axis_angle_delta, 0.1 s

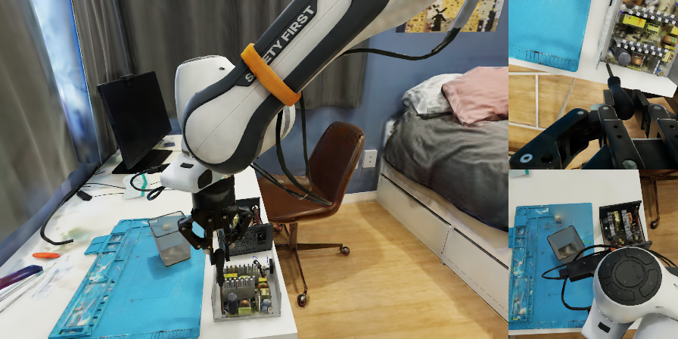R 422 339 172, -3 1 -100, -13 -99 -1, 21. Camera -1 456 535, 83 -38 -40, -43 -90 -2

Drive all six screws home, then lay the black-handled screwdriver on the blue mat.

position: 0.0 -0.2 -0.2; rotation: -0.36 -0.75 -0.56 1.8; gripper: 0.0
